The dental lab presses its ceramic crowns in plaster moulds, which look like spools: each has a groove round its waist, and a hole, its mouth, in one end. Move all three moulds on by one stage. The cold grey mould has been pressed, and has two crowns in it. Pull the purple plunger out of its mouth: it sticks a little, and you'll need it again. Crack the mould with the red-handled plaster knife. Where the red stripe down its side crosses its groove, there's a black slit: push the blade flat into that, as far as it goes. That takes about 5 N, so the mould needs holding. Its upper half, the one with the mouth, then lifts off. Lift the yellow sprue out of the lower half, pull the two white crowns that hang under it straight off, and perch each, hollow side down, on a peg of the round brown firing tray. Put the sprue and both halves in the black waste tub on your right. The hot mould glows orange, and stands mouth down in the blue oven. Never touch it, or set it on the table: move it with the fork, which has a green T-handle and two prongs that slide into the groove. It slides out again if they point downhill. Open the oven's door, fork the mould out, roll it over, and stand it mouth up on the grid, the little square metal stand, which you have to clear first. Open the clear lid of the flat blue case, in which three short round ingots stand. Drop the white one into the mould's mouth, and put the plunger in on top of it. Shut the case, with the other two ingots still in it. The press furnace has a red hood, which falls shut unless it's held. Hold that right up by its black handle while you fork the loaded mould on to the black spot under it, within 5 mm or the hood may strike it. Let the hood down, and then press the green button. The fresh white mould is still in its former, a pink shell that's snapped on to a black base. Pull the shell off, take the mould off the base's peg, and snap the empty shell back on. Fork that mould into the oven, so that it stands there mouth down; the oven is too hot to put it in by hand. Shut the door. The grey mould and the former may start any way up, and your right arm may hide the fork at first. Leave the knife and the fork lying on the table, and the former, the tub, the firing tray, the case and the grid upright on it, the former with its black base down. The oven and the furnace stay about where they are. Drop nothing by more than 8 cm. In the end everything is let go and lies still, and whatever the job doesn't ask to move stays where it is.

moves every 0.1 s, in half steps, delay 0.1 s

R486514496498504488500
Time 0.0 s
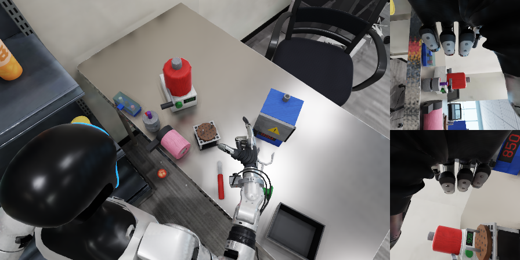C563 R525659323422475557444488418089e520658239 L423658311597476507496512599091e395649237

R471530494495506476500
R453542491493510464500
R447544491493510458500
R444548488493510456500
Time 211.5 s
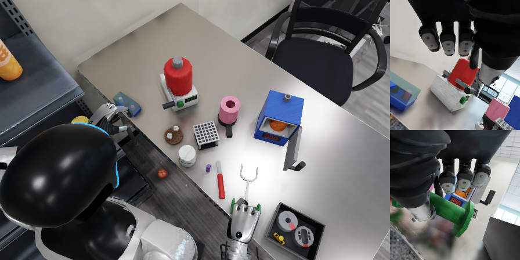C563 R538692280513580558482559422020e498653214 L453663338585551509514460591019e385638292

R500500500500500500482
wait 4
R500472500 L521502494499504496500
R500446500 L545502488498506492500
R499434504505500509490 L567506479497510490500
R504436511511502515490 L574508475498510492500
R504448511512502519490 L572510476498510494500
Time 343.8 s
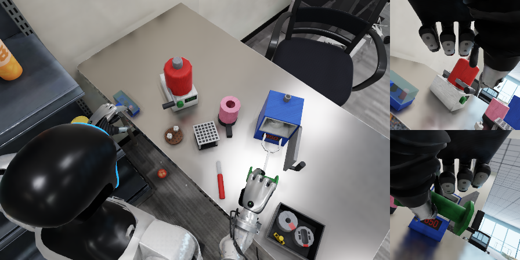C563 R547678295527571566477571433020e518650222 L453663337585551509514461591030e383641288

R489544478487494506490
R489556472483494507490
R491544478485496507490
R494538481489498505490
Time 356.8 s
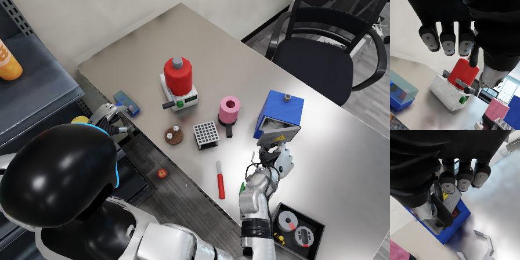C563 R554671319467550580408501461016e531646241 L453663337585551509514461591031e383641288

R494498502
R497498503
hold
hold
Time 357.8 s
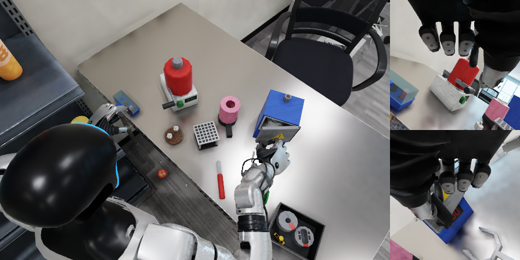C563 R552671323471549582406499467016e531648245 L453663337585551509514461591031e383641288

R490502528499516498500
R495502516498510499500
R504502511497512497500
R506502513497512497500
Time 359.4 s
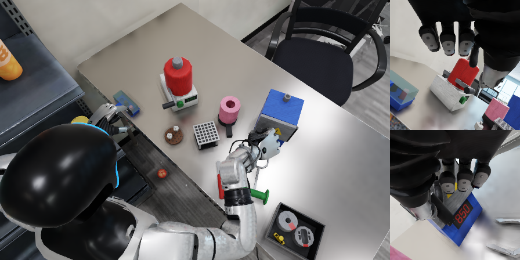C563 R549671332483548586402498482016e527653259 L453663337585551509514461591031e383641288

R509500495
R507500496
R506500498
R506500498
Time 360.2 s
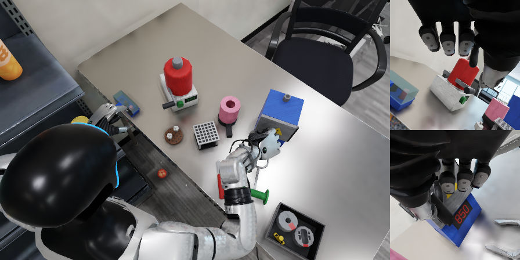C563 R549671332484549586402499482016e527653259 L453663337585551509514461591031e383641288

R504500499501500498519
R500500500502500499512
R493500504
R493500504
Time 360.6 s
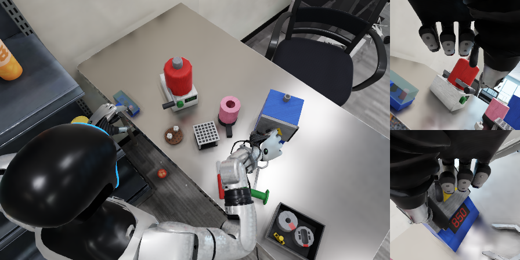C563 R551671331487550586401501485029e527653259 L453663337585551509514461591031e383641288

R493500504
R493500504
R496500487
R499500471
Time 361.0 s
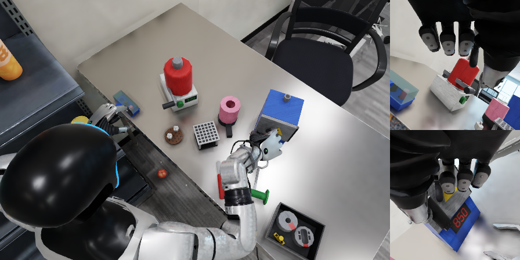C563 R551671331486550586401500484029e527653257 L453663337585551509514461591031e383641288

R492492461498494501500
R486480460498492499500
R481480472498490499525
R480482483498490499525
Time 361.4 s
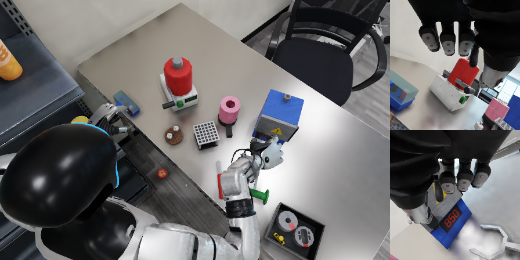C563 R549669324483551584402500481041e528653252 L453663337585551509514461591031e383641288

R483486491498492499536
R484490490498492499526
R477490486495490497521
R472486484493488496511
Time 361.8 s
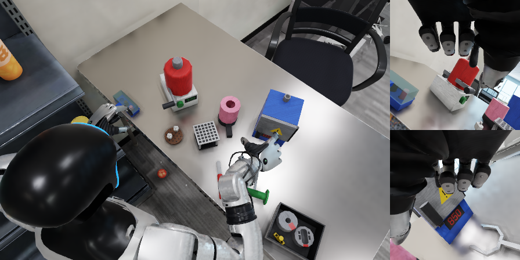C563 R546667322480552583403501475079e530651250 L453663337585551509514461591031e383641288

R457488488488476495505
R445494492485466492500
R440506502480460489500
R435516512481456491500
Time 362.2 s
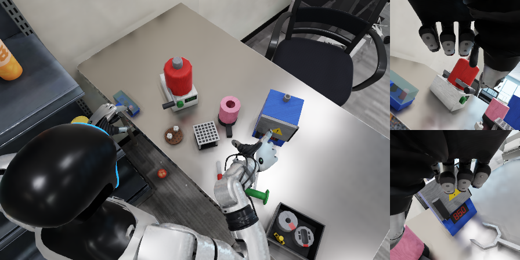C563 R539665321469559574409504459083e532646249 L453663337585551509514461591031e383641288

R438520517479456492500
R440522516480456489500
R446520516480458489500
R448524516479458487500
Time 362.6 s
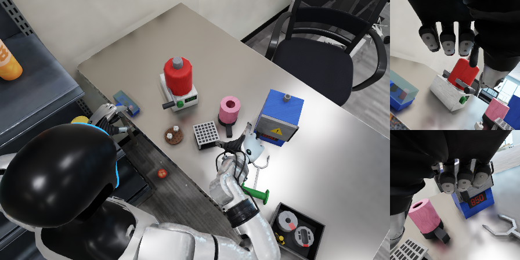C563 R528667325455569557423503436083e535641252 L453663337585551509514461591031e383641288

R451524517479460487500
R450524515479460487500
R452526515479460487500
R454524514479460487500
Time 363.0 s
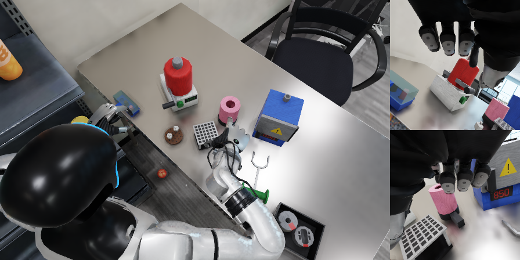C563 R518670328447577536442499418083e536636258 L453663337585551509514461591031e383641288

R455524516479460486500
R455524516479460486500
R453524517479458487500
R452524515479458487500
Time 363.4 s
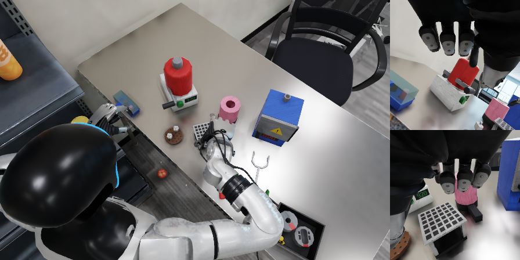C563 R509673331447583513465492407083e535634265 L453663337585551509514461591031e383641288

R453524518479458487500
R454524520481460487500
R464534534481462487500
R477538541484466488500
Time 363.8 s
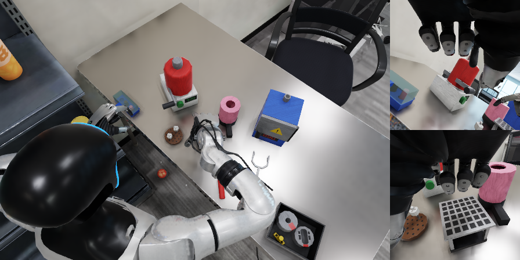C563 R499677335451587490489483402083e532634274 L453663337585551509514461591031e383641288

R488536537486474490500
R500530534491484492500
R499522532494488495500
R501516531497492497500
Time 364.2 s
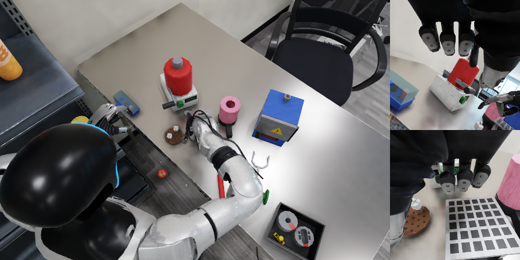C563 R497683340457588478502476403083e527636281 L453663337585551509514461591031e383641288

R502510529499494496500
R501506525499496496500
R500504521499496498500
R502504520499496498500
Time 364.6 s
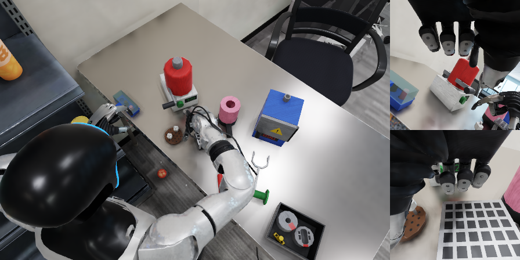C563 R497686343459588475505475403083e523637284 L453663337585551509514461591031e383641288

R500500521
R496496522
R497492518
R498492513
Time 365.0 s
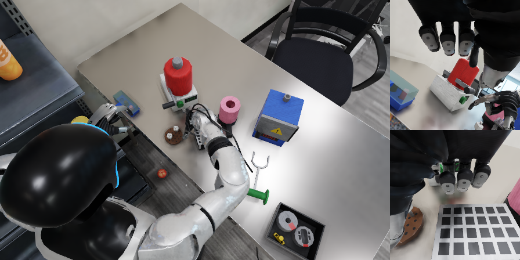C563 R496687346460588473507474404083e521637286 L453663337585551509514461591031e383641288

R499492509
R499492509
R499492509
R499492509
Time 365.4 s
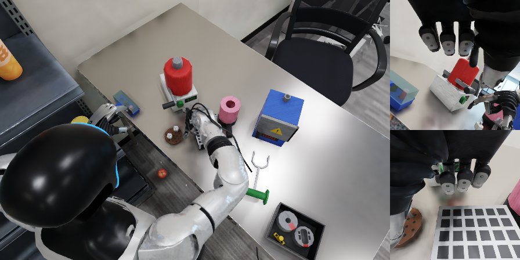C563 R496687346460588474506474404083e521637287 L453663337585551509514461591031e383641288

R499494504
R499496502
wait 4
R497500505
R495498510
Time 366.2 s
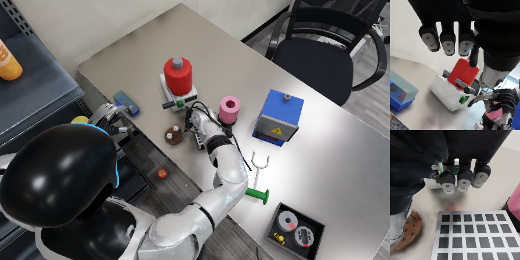C563 R496686347460588474506475403083e520636287 L453663337585551509514461591031e383641288

R493498512
R495500512
R495502512
R494500514501500502500
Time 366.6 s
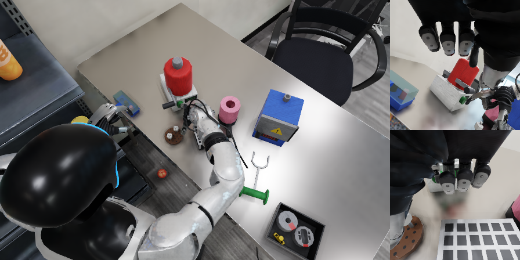C563 R494685349460588474506475403083e518636289 L453663337585551509514461591031e383641288

R496500514
R496500514
R494498514
R492498515
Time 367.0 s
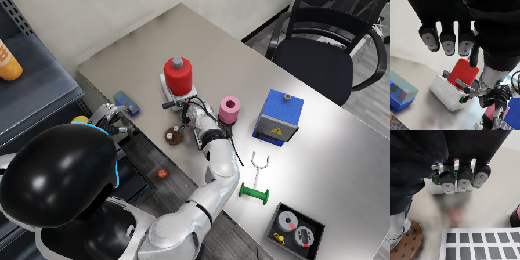C563 R493686351460588474507474404083e516636291 L453663337585551509514461591031e383641288

R495498512
R500500500500500500500
R500500500
R501500498
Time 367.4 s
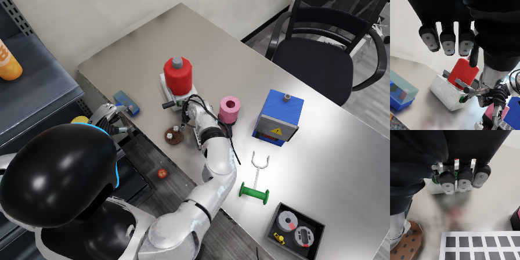C563 R493686351460588472507473404083e515636292 L453663337585551509514461591031e383641288

R502500499
hold
hold
hold
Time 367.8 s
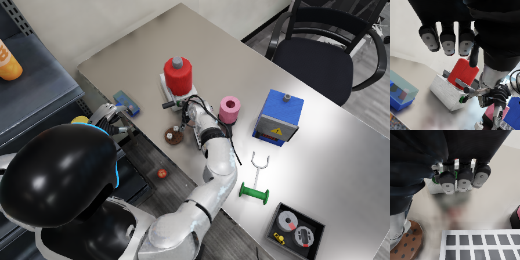C563 R493686351460588472507473404083e516636291 L453663337585551509514461591031e383641288

R505498490
R511496480
R515468466
R516442457
R517414445
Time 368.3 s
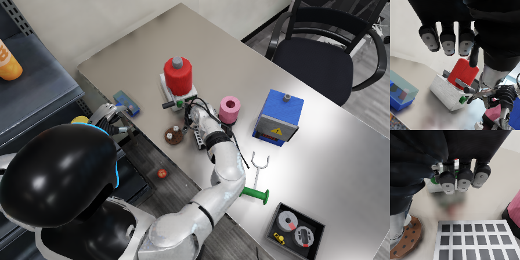C563 R498681347462589474505475403083e522634286 L453663337585551509514461591031e383641288

R510400436
R512412436
R509434441
R506456452
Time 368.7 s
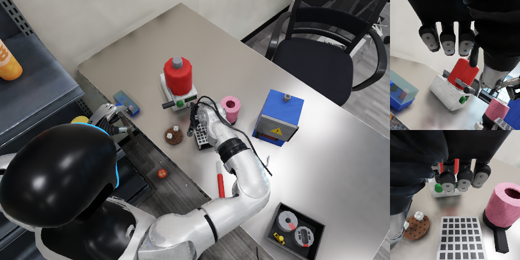C563 R501666337461588474506474404083e531627278 L453663337585551509514461591031e383641288

R505464463
R502480479
R501490489
hold
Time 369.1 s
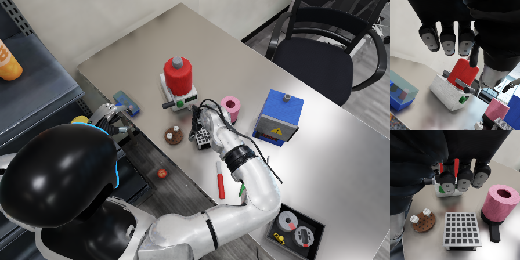C563 R501662332461588474508474404083e533624274 L453663337585551509514461591031e383641288

R503500497
R504500499
R504500499
R504500499
hold
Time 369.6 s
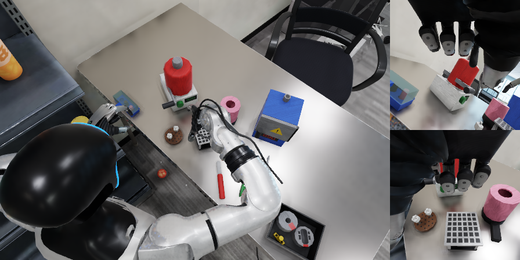C563 R501662332460588473507474404083e533624274 L453663337585551509514461591031e383641288

hold
hold
hold
hold
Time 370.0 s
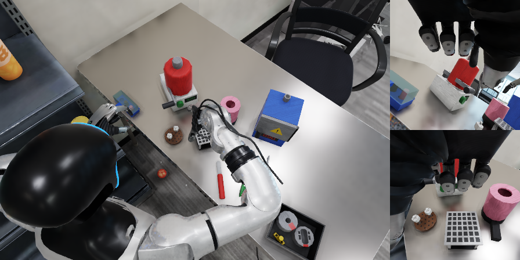C563 R502662332460588473507474404084e534625274 L453663337585551509514461591031e383641288

hold
hold
hold
hold
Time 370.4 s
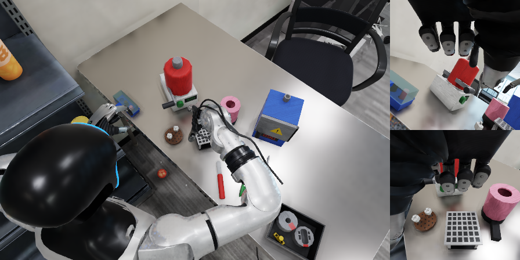C563 R502662332460588473507474404084e534625274 L453663337585551509514461591031e383641288

hold
hold
hold
hold
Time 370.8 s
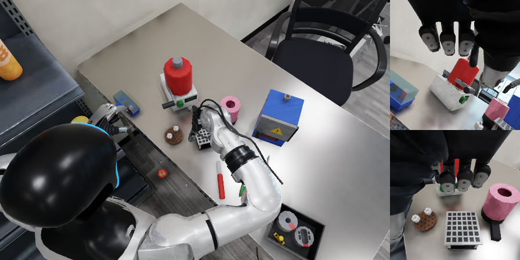C563 R502662332460588473507474404084e534625274 L453663337585551509514461591031e383641288

hold
hold
hold
hold
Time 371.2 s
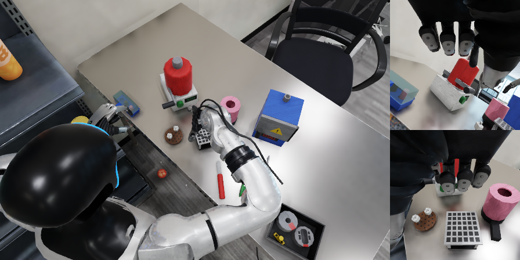C563 R502662332460588473507474404084e534625274 L453663337585551509514461591031e383641288

done
